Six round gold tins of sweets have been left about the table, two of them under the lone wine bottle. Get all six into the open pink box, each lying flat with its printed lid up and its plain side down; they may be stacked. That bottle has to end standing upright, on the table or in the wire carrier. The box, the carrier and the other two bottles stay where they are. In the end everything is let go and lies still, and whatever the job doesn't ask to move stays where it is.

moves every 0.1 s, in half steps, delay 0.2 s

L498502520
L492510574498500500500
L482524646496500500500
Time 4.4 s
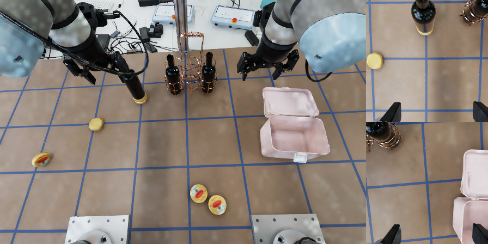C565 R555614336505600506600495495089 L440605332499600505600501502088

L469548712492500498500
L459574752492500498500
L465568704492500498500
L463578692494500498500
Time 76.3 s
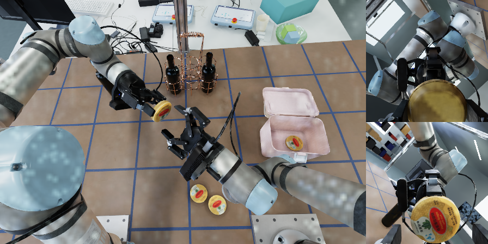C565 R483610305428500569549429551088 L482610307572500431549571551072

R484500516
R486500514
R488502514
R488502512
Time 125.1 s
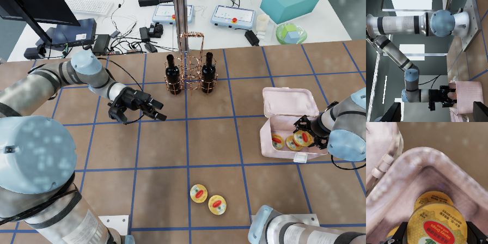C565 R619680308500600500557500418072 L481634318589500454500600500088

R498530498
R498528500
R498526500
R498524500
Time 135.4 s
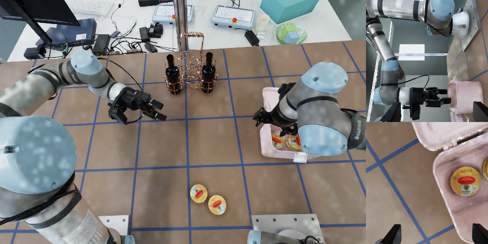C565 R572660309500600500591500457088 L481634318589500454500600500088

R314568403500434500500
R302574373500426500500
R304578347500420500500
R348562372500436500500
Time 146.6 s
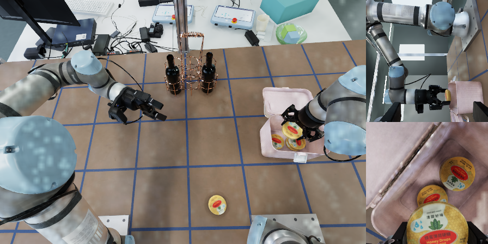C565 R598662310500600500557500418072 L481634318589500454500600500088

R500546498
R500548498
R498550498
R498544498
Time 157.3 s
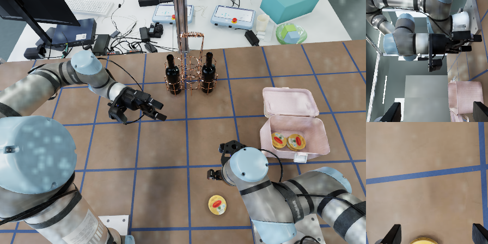C565 R533679268500600500600500491088 L481634318589500454500600500088

R476530408500468500500
R488518446500480500500
R496510472500490500500
R498506486
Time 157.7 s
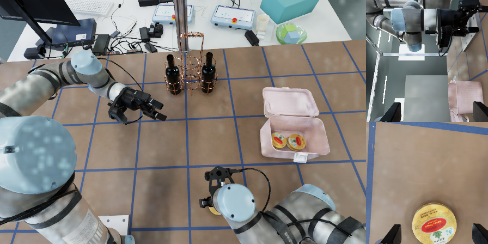C565 R525686248500600500599500516088 L481634318589500454500600500088

R500504492
R500502494
R502502496
hold
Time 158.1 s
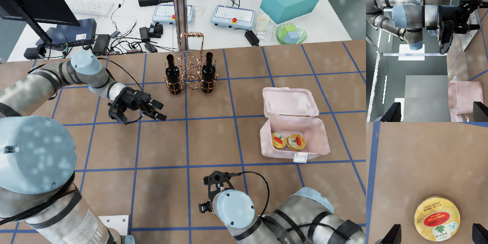C565 R525686245500600500598500519088 L481634318589500454500600500088

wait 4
R502512500
R504522498
R506534496
R506542494
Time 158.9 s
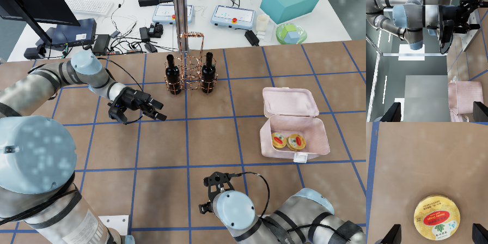C565 R525687245500600500598500519088 L481634318589500454500600500088

R506546494
R504548496
R504548496
R502546498
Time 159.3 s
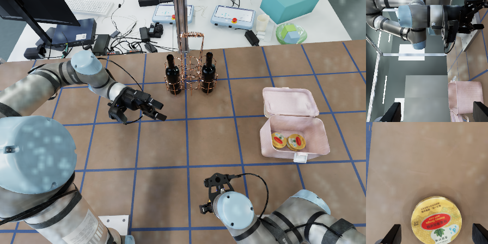C565 R526691244500600500598500519088 L481634318589500454500600500088

R502538498
R502532498
R500522498500500500460
R500514500500500500460
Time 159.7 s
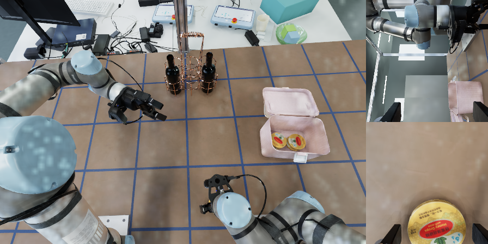C565 R526697244500600500598500519088 L481634318589500454500600500088

R500508500500500500460
hold
R500502500500500500460
R502496498498500500460
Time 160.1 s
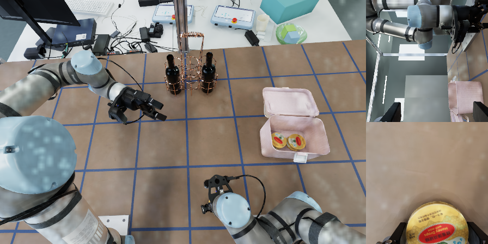C565 R526699244500600500598500519076 L481634318589500454500600500088

R500490498500500500460
R500482498500500500460
R498472500
R498462500
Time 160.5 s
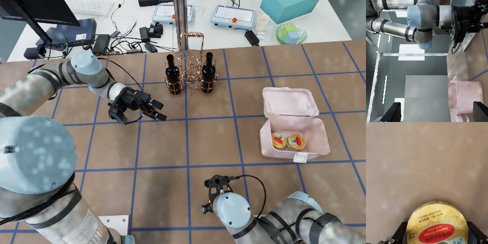C565 R527698244500600500598500519072 L481634318589500454500600500088

R498456500
R498456500
R498454500
R498452502
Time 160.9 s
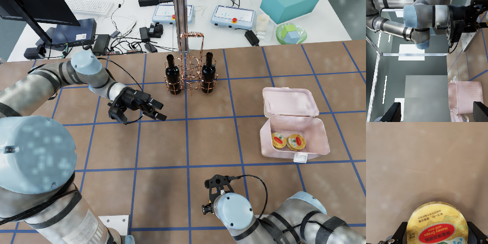C565 R527695244500600500598500519072 L481634318589500454500600500088

R498450502
R498450502
R498458500
R498458500
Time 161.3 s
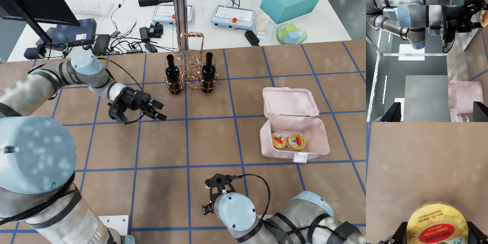C565 R527689244500600500598500519072 L481634318589500454500600500088

R498458500
R498454500
R498458502
R500468502
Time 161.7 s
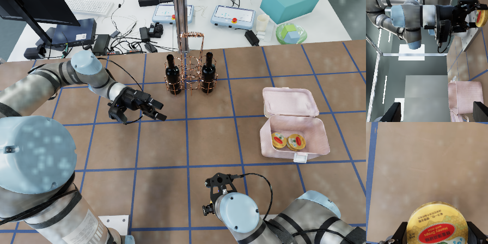C565 R526685243500600500598500519072 L481634318589500454500600500088

R500478502
R500488500
R498494502
R498496502
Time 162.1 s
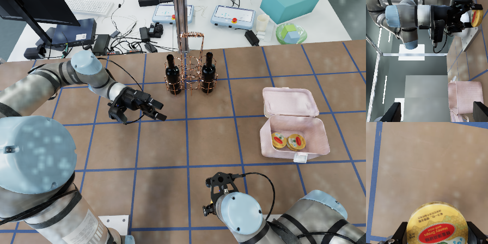C565 R527680243500600500598500519072 L481634318589500454500600500088

hold
hold
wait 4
R502498506498502500490
R508494528498508500490
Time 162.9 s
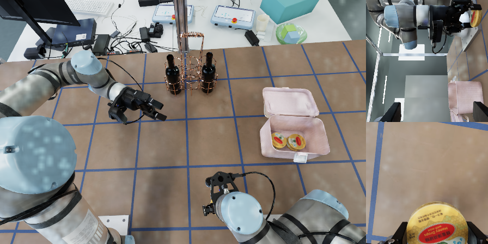C565 R526679244500600500598500519072 L481634318589500454500600500088

R518484560498520500490
R534472600500532500490
R556460640500546500490
R583450674500558500490
R617440700500568500490
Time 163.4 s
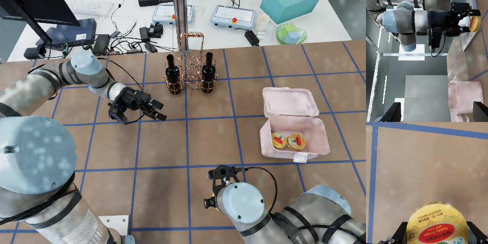C565 R528677250500600500599500512072 L481634318589500454500600500088

R655434714500576500490
R631446666500560500490
R661442667500564500490
R691438659500568500490
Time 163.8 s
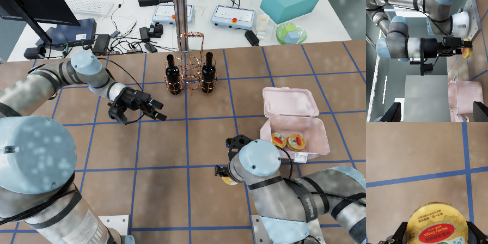C565 R538672270500600500599500489072 L481634318589500454500600500088

R658452623500554500490
R692444621500560500490
R720442611500564500490
R680452583500552500490
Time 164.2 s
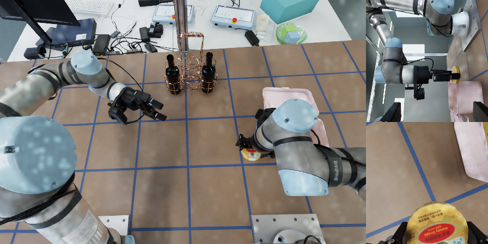C565 R560664292500600500592500460072 L481634318589500454500600500088

R704448575500556500490
R716446559500558500490
R728446545500558500490
R722448531500556500490
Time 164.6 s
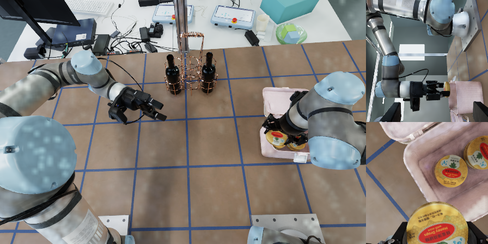C565 R583658303500600500580500440072 L481634318589500454500600500088

R694454517500548500490
R648466506500536500490
R596478500500524500490
R556488498500514500490
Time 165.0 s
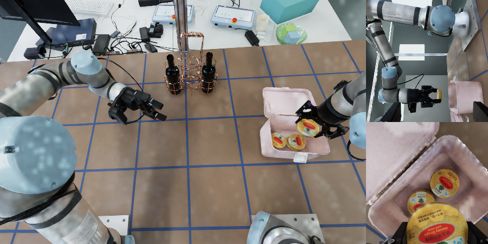C565 R606652308500600500566500424072 L481634318589500454500600500088

R528494498500508500490
R514496498
R506498500
hold
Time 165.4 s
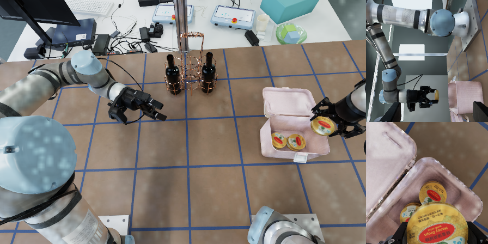C565 R618649308500600500558500418072 L481634318589500454500600500088

hold
hold
hold
hold
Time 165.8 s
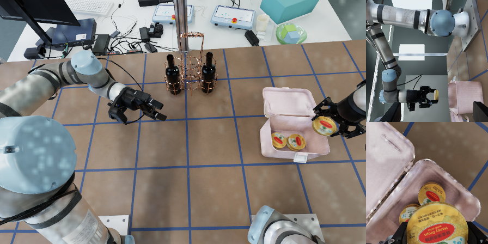C565 R619649308500600500557500418072 L481634318589500454500600500088

R498512500
R498524498
R500536498
R500544498
R500548498
R500550498
R500550498
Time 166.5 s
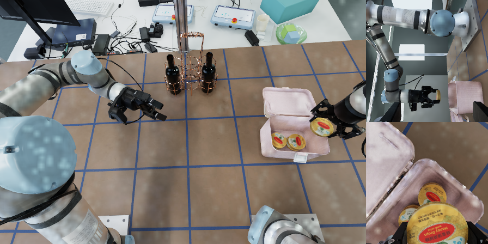C565 R619652308500600500557500418072 L481634318589500454500600500088

R500552498
R498546498
R498546496
R498548496
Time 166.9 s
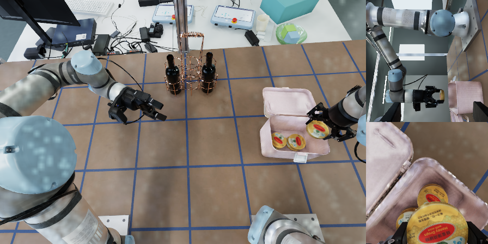C565 R619658308500600500557500418072 L481634318589500454500600500088

R500548496
R500550498
R500546498
R500546498
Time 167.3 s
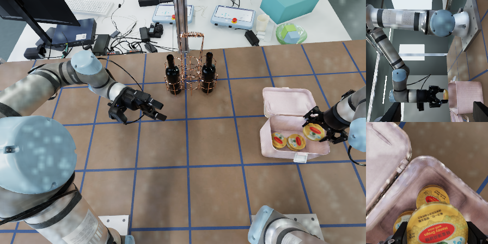C565 R618664308500600500557500418072 L481634318589500454500600500088

R500548498
R500548498
R500548498
R500546498
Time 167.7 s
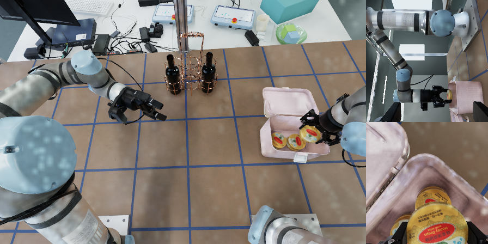C565 R618669308500600500557500418072 L481634318589500454500600500088

R500534498
R498532498
R498530498
R500530498
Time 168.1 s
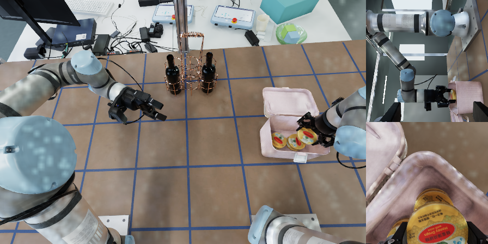C565 R619674308500600500557500418072 L481634318589500454500600500088

R500530498
R500528498
R500526498
R500524498
